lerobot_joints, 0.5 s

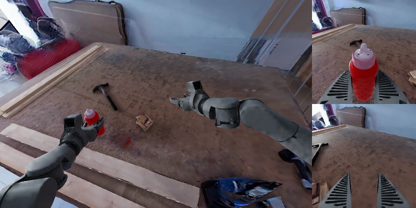R joints -42 -55 -30 -133 75 -40 -42, 570 -98 165, 77 28 -58, 34 -94 0, 78. L joints 94 0 -16 -148 -10 46 -3, 441 339 128, 85 10 -52, 12 -99 -1, 70. Base. Camera 67 24 660, 68 0 -74, 0 -100 0
{"right_j1.pos": -41.8, "right_j2.pos": -54.8, "right_j3.pos": -29.7, "right_j4.pos": -133.5, "right_j5.pos": 75.0, "right_j6.pos": -39.5, "right_j7.pos": -42.0, "right_grip.pos": 65, "left_j1.pos": 94.1, "left_j2.pos": 0.2, "left_j3.pos": -16.0, "left_j4.pos": -148.0, "left_j5.pos": -9.9, "left_j6.pos": 45.7, "left_j7.pos": -2.6, "left_grip.pos": 58, "forward.pos": 0.0, "left.pos": 0.0, "turn_left.pos": 0.0}

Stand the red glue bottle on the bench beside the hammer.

{"right_j1.pos": -41.8, "right_j2.pos": -54.8, "right_j3.pos": -29.7, "right_j4.pos": -133.5, "right_j5.pos": 75.0, "right_j6.pos": -39.5, "right_j7.pos": -42.0, "right_grip.pos": 66, "left_j1.pos": 71.2, "left_j2.pos": 3.6, "left_j3.pos": -19.0, "left_j4.pos": -134.2, "left_j5.pos": -10.5, "left_j6.pos": 55.7, "left_j7.pos": -0.6, "left_grip.pos": 53, "forward.pos": -0.1, "left.pos": -0.1, "turn_left.pos": 0.0}
